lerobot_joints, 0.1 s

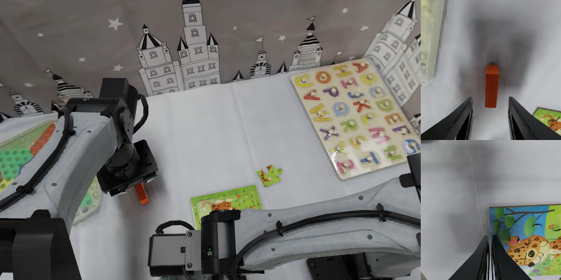R joints 77 95 56 -51 0 -10, 63 34 33, 1 -1 -100, 100 -6 1, 6. L joints -16 92 59 -59 0 -27, 253 159 60, -2 1 -100, 20 -98 -1, 41. Camera 7 67 684, 43 -11 -90, -25 -97 0
{"right_j1.pos": 76.7, "right_j2.pos": 95.3, "right_j3.pos": 56.0, "right_j4.pos": -51.1, "right_j5.pos": 0.2, "right_j6.pos": -9.6, "right_grip.pos": 7, "left_j1.pos": -15.5, "left_j2.pos": 91.7, "left_j3.pos": 59.2, "left_j4.pos": -58.5, "left_j5.pos": 0.1, "left_j6.pos": -27.2, "left_grip.pos": 42}

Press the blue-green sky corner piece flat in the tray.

{"right_j1.pos": 76.6, "right_j2.pos": 94.2, "right_j3.pos": 57.9, "right_j4.pos": -54.4, "right_j5.pos": 0.1, "right_j6.pos": -9.6, "right_grip.pos": 5, "left_j1.pos": -15.5, "left_j2.pos": 91.7, "left_j3.pos": 59.2, "left_j4.pos": -58.5, "left_j5.pos": 0.1, "left_j6.pos": -27.2, "left_grip.pos": 41}
